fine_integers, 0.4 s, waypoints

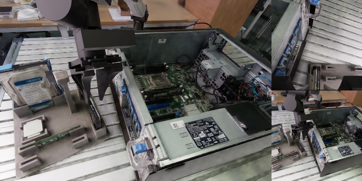R 581 -120 111, 60 23 -77, 54 -83 16, 30. Camera 816 -47 397, -68 7 -73, -1 99 11
58055,-11983,11070,-27722,-9099,-10541,3004

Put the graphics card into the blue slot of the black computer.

58924,-11938,9223,-27859,-8374,-10402,3640
